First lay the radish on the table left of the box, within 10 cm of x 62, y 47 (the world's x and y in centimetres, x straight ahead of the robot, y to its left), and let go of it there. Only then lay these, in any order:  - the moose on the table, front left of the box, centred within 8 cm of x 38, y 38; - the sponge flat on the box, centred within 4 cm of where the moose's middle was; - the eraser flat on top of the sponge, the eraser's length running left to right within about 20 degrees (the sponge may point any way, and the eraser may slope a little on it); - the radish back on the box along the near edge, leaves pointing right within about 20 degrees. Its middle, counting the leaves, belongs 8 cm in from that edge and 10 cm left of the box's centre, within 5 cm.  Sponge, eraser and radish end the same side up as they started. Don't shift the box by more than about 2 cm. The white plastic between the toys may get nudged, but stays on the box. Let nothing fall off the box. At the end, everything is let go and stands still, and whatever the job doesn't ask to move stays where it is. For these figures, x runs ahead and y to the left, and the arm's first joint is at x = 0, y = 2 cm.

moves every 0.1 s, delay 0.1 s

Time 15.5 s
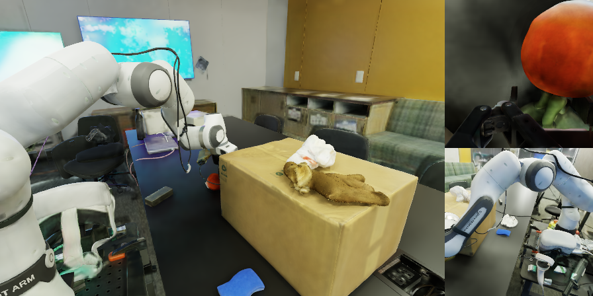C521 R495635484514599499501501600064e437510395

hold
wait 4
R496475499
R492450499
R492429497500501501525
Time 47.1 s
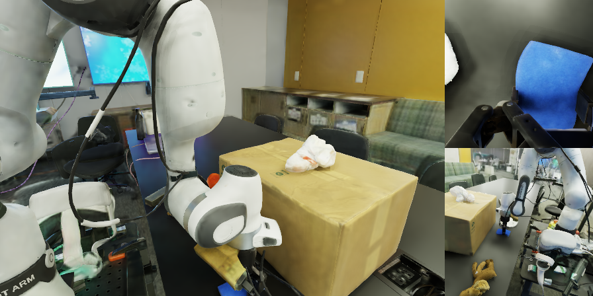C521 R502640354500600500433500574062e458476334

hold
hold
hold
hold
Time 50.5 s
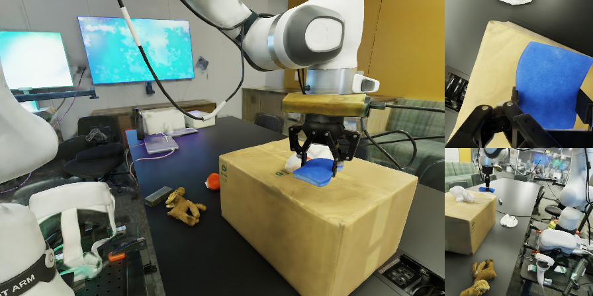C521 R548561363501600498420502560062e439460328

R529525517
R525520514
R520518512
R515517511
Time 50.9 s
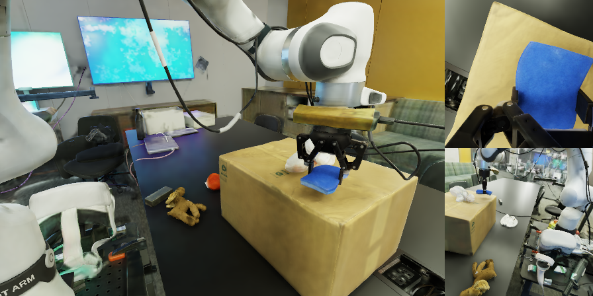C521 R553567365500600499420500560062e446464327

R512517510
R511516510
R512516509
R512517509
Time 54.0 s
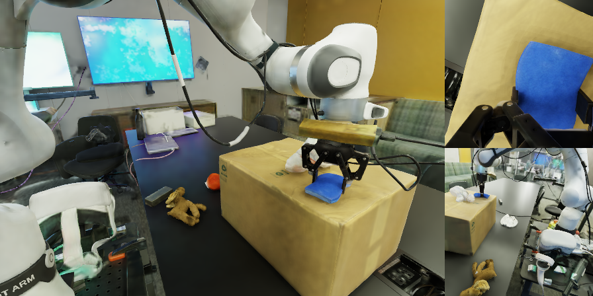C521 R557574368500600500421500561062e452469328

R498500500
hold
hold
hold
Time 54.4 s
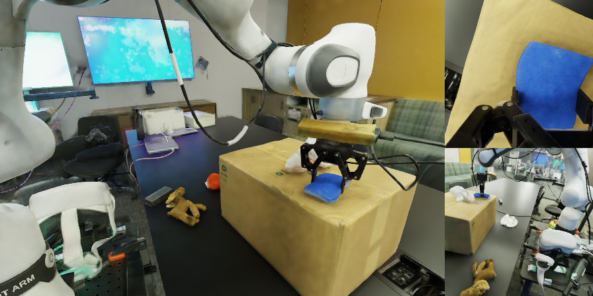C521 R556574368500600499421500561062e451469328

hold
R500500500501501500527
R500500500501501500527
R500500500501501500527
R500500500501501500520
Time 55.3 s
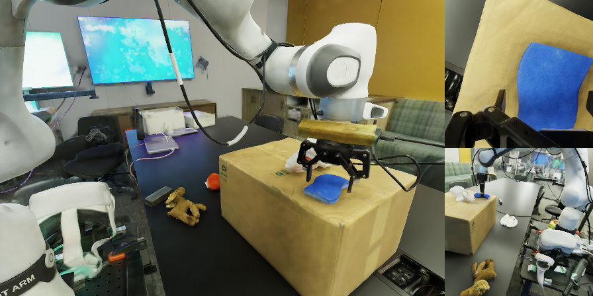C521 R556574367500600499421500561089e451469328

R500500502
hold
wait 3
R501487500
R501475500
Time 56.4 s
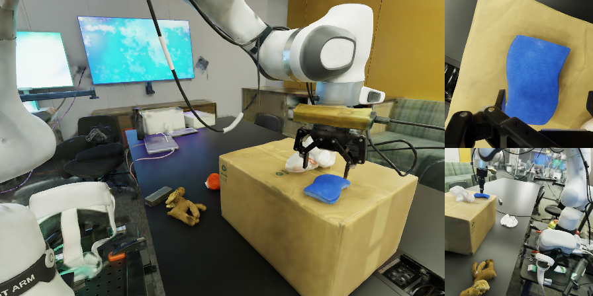C521 R554566370500600502421499562089e447465328

R444487510497499501500
R457495504
R461499504
R462501506
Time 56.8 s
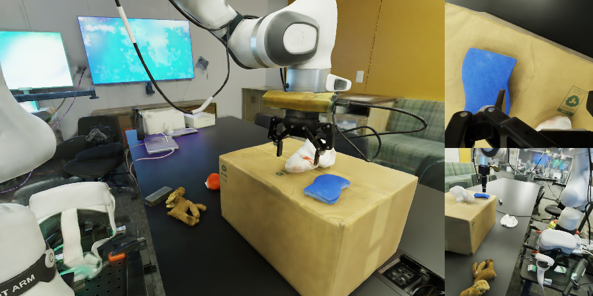C521 R537560376498600501421498561089e434457332

R459502509
R467500508499499498500
R466501508499499497500
R465503510499499497500
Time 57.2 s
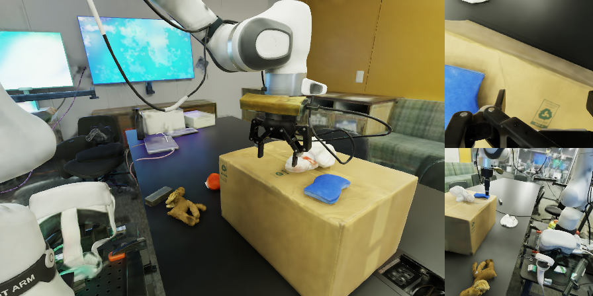C521 R526562379498600500421498561089e425453335

R461506513
R470504511
R470506513500498497500
R469508516500498497500
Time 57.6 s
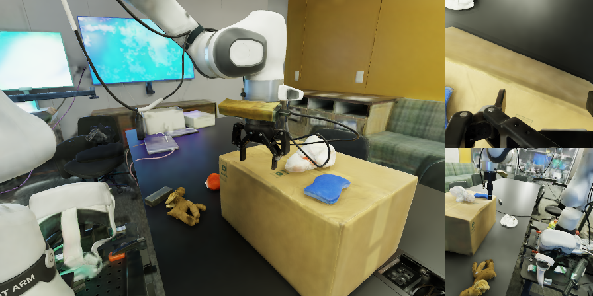C521 R516565382498600500421498561089e418451338

R466511519500498498500
R473507517500498498500
R474509519500499497500
R474511522500499497500
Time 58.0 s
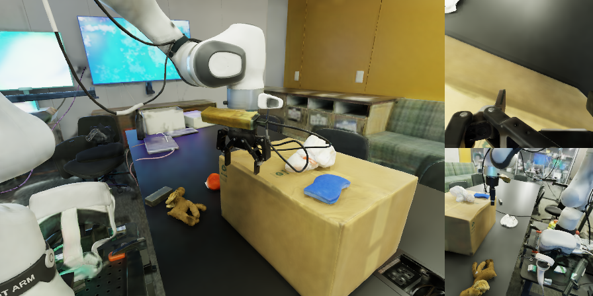C521 R504570386497600500420498560089e411450340

R471514526
R477510523
R477511525
R477512528
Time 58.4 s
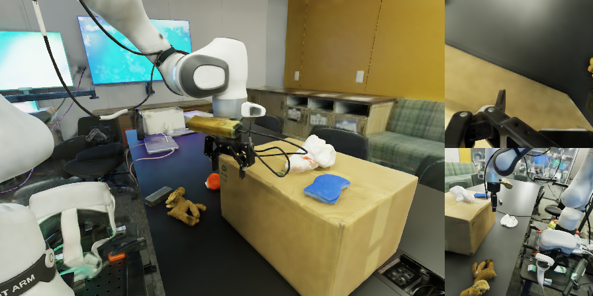C521 R495576390498600499419499559089e408450342

R474515532
R479511529
R479511531
R478513534502499498500
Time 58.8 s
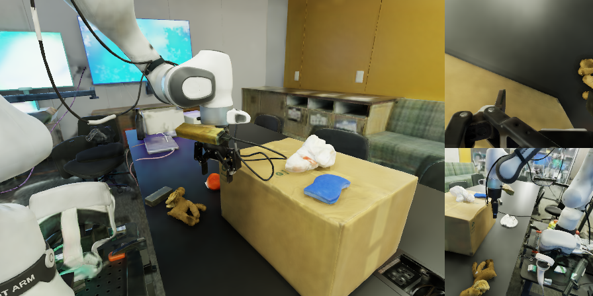C521 R487581396499600498419500559089e407450343

R475516538
R480513534
R480514536
R480515538
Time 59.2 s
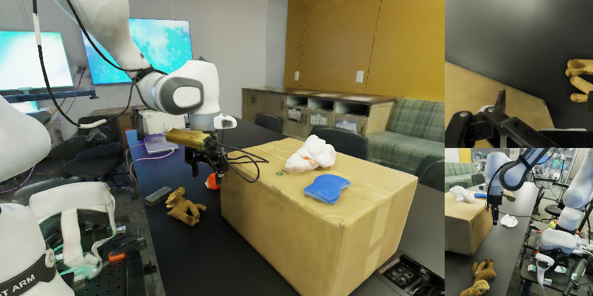C521 R479586402499600499419500559089e407450344

R477517542
R481514537
R479514539
R478515541
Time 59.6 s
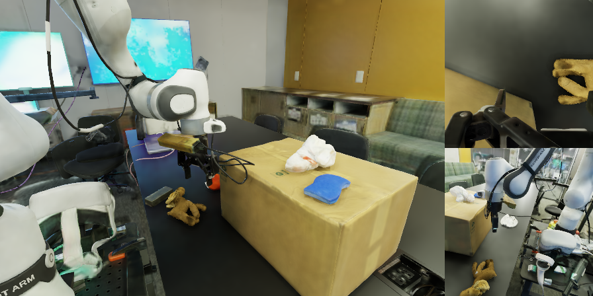C521 R472591409500600498419501558089e411451345

R474516545502499500500
R479513540
R479513541
R480513543
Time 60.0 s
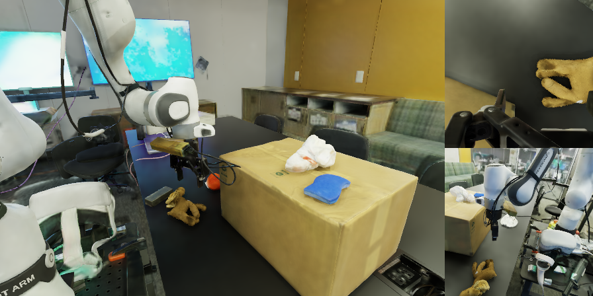C521 R464596416500600498418501558089e415452346

R477515548
R482512543
R481513544502499501500
R481514544
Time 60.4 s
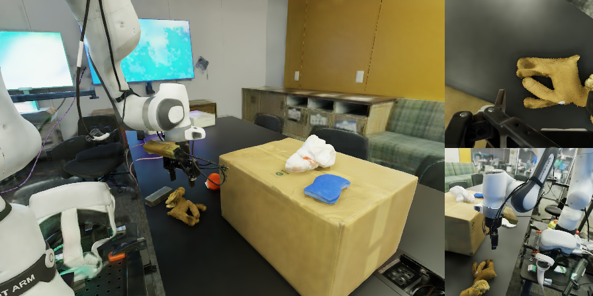C521 R455601424500600499418501557089e421455350

R477516548
R482514542
R480515543
R480516544
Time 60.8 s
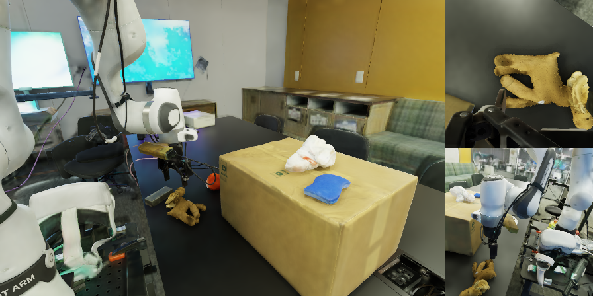C521 R448605432500600499417501556089e425458354

R477518547
R482516541
R480517542
R480518542
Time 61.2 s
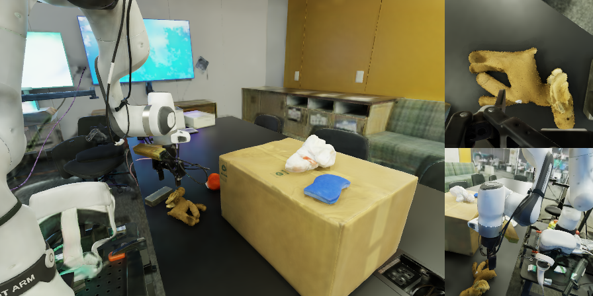C521 R440608440499600499417500556089e427461360

R476521545501500499500
R481518540
R480520540
R480521541
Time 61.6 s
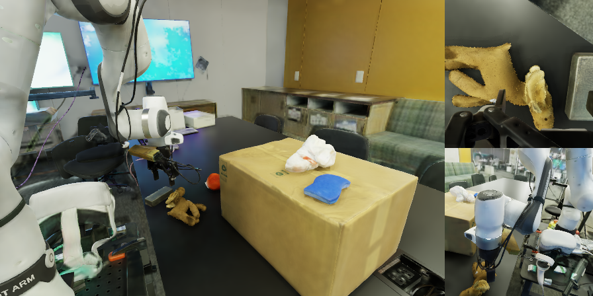C521 R432612448499600500417499556089e429466366

R478523542500500499500
R481521538
R484523534
R489523529
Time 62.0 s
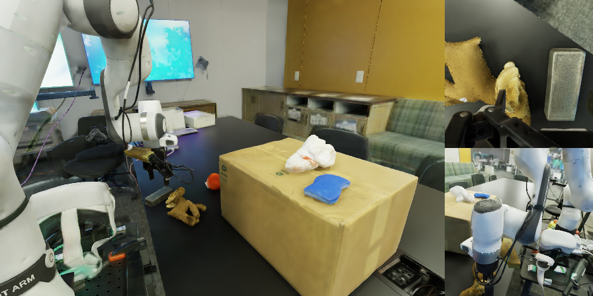C521 R425616455498600501417498555089e429470372

R492522526
R494521524
R495519522
R497517520
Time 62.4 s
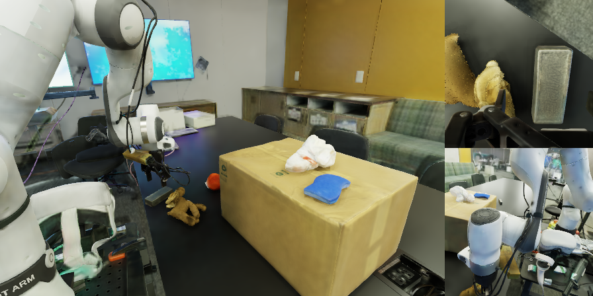C521 R420620461498600501417497555089e429474378

R498515518498500497500
R499514516498500497500
R499514516498500497500
R499514515498500497500
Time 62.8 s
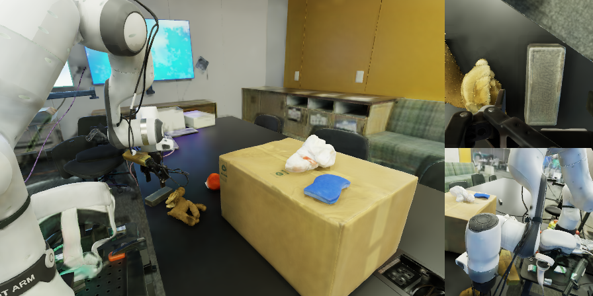C521 R418622463497600501417497555089e429477380

R500513513498500497500
R502511511498500497500
R503510510498500497500
R504509509498501497500
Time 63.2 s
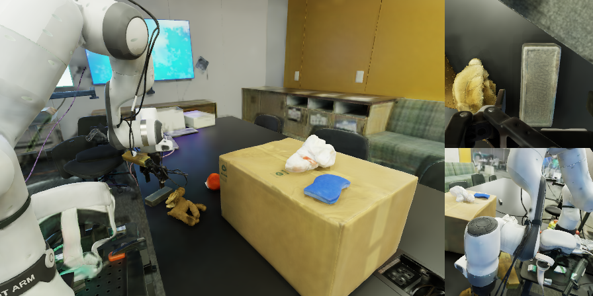C521 R417624465497600501416497555089e429478381

R504508509498500497500
R504508508498500496500
R503507508499500497500
R501506507
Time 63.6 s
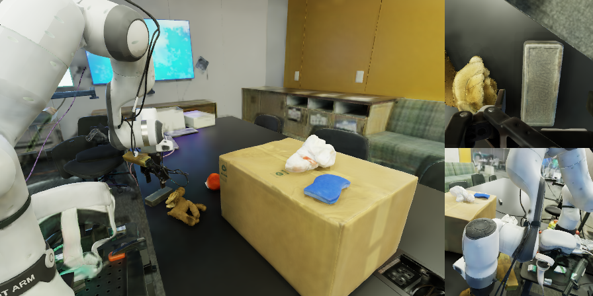C521 R417625466499600500416499555089e429479383

R501503504
R502501502
hold
R501498499
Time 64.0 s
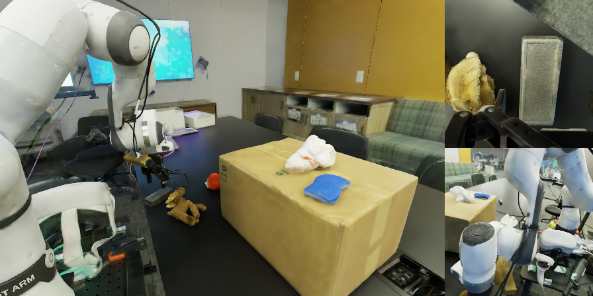C521 R418626467500600500416500555089e429481384

R500498498
R499498498
R499498498
R499498498
R499498498
R499498498
R499498498
R499498498
R499498498
R499498498
R500499498
R500499498
R500499498
hold
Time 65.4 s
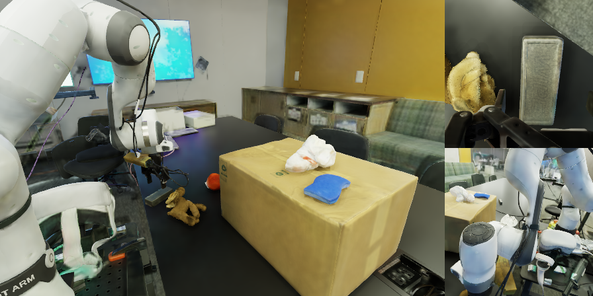C521 R418626467500600500416500555089e429481384

hold
hold
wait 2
R501511501500501501493
R501519501500501501493
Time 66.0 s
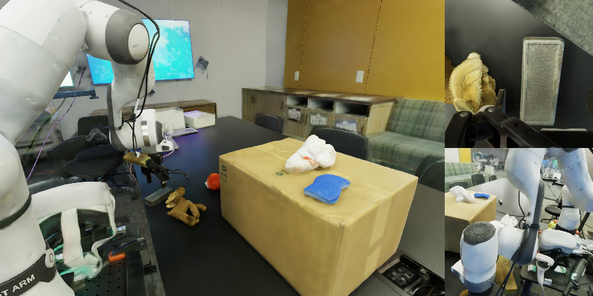C521 R418626467500600500416500555088e428481384

R501526502500501501495
R500529504
R499529506
R499526509
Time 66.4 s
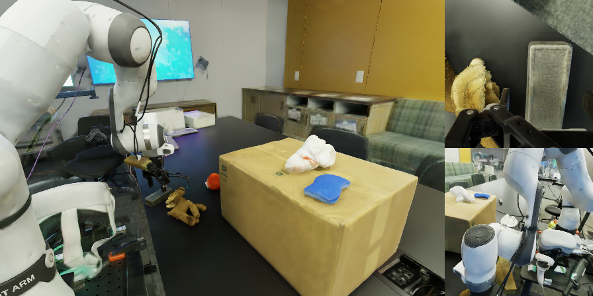C521 R418629465500600499417501555081e429482385

R499522511
R499520513
R499519513
R499520512
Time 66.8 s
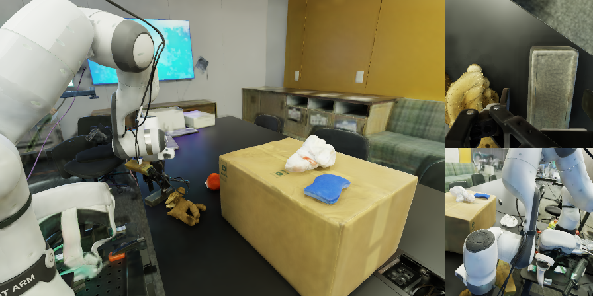C521 R418634464499600498417500555081e430485386

R499519512
R500517512
R500514512
R500512511
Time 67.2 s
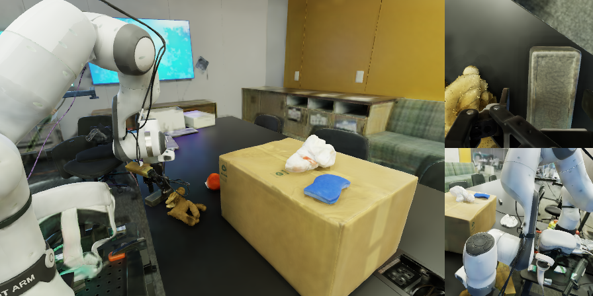C521 R418636464499600498417500555081e430486388

R500511511
R500511511
R499510509
R499507506501501499460
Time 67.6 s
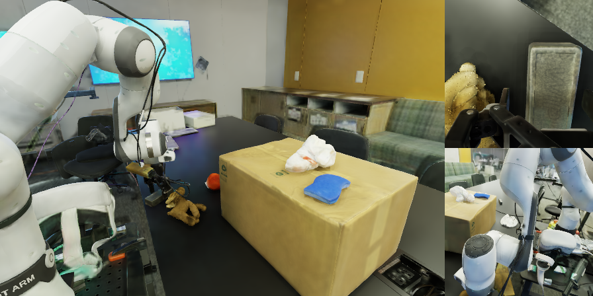C521 R418637465499600499417500555081e430487388

R500503504501501500460
R500500501500500500460
R501498500500500500460
R501497499500500500460
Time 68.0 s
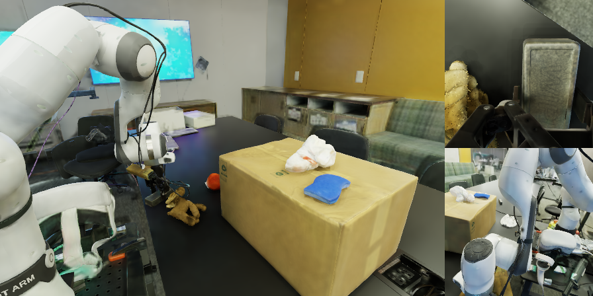C521 R418640467500600500417500556055e429490390

R501497498500500500460
R501497498500500500460
R501497498500500500460
R501497498
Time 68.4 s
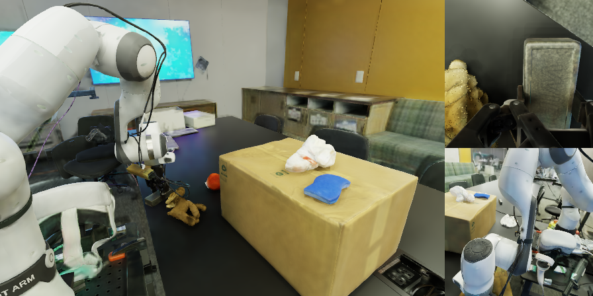C521 R418639468500600500417500556051e429490390

R501497498
R501497498
R501497498
R501497498
R501498498
R500498497
R499499497
R499499497
R499499497
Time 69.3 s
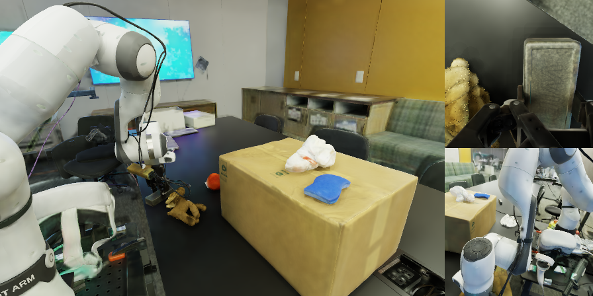C521 R418639468500600500417500556051e430490390

R499499498
hold
hold
hold
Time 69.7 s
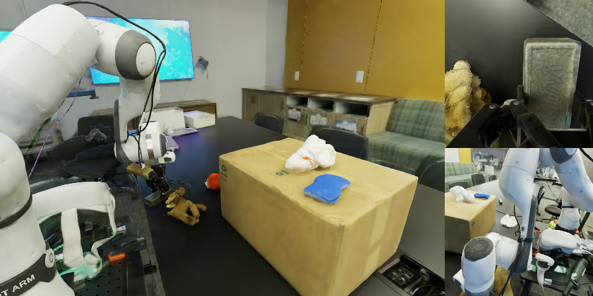C521 R418639467500600500417500556051e429489389

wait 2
R499491501
R499482500
R504461494500502500490
R510442487499505500490
R522436472498511499490
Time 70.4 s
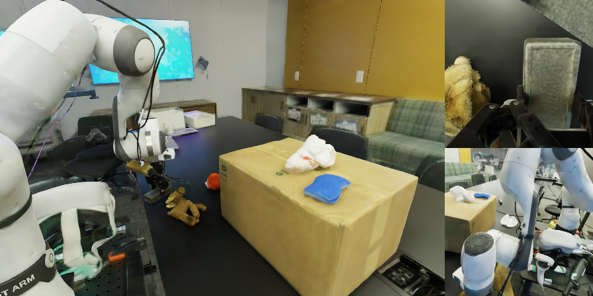C521 R418633468499600502418498558051e429485387

R533436458497515499490
R536450450497517499490
R533463449497516499490
R529473452497515499490
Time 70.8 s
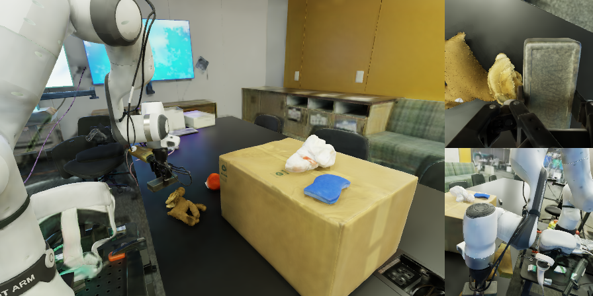C521 R426618461499600502427498568051e428473376

R518481466498511500490
R517483470499512500490
R519483471500513501490
R523482469500515501490
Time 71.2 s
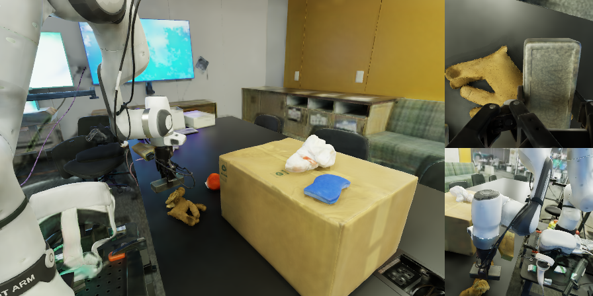C521 R436612447500600499439501579051e426464367

R520484476501512500490
R521484476501511500490
R521483474501512500490
R524482471501514500490
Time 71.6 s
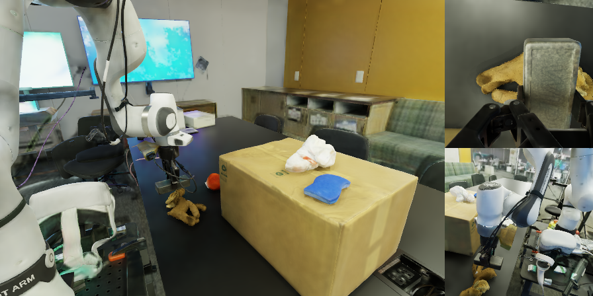C521 R443608438500600499452501588051e423460361

R520484478502510499490
R521483477502510499490
R521482476501511500490
R525480472501513500490
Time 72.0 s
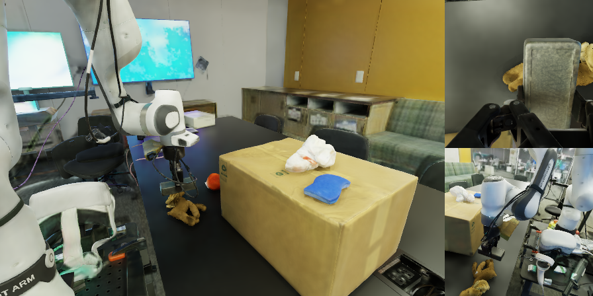C521 R450605429500600499465501594051e420456355

R521482479501510500490
R522481477501510499490
R522480476500511500490
R525478472500513500490
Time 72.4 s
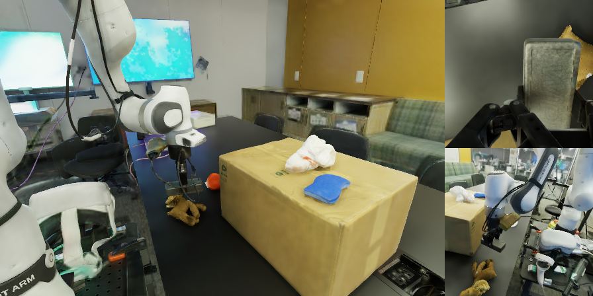C521 R457602421500600500477500597051e416454351

R521481477500510500490
R522479476500510500490
R522477476499511501490
R525474473499512501490
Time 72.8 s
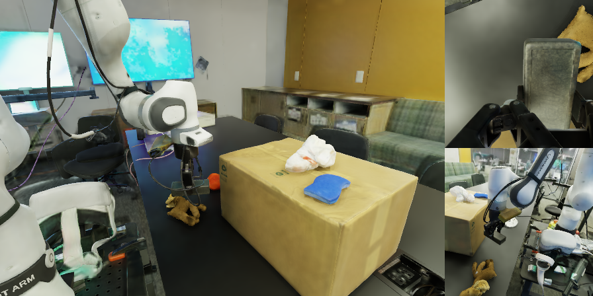C521 R465597412501600501493499600051e411451347

R521477479500509501490
R522476480500510501490
R522475479500511501490
R525472477500513501490
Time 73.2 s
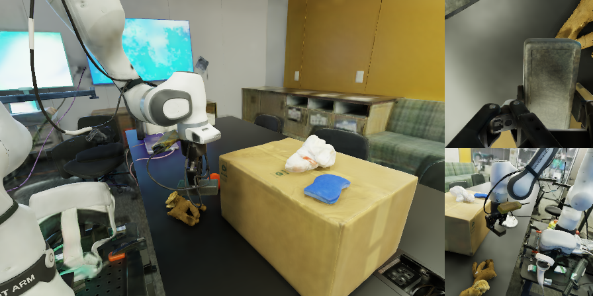C521 R473592404501600500506500600051e407450344

R520475482500510501490
R527468478500514501490
R534461474500519502490
R544453470500523502490
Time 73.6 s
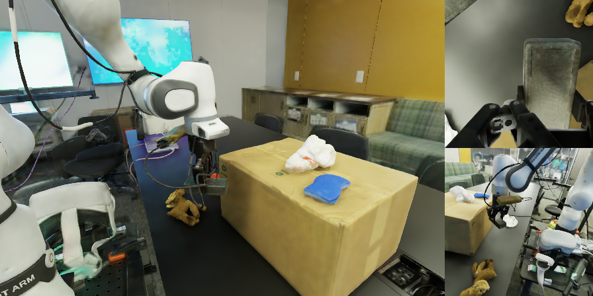C521 R480586395502600500520500598051e403449341

R551447470501526502490
R555446474501526502490
R557447478501526502490
R553455484500523502490
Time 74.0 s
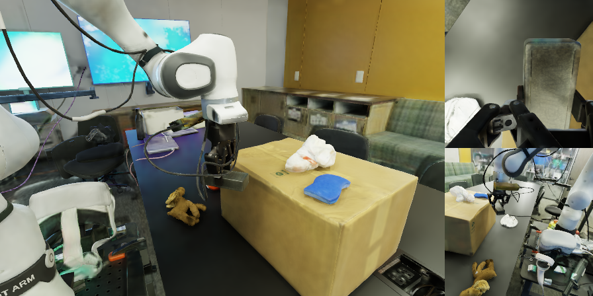C521 R495572382502600500545499589051e400448338

R549462489500520502490
R547470492500518503490
R537480497499513503490
R540484498499513504490
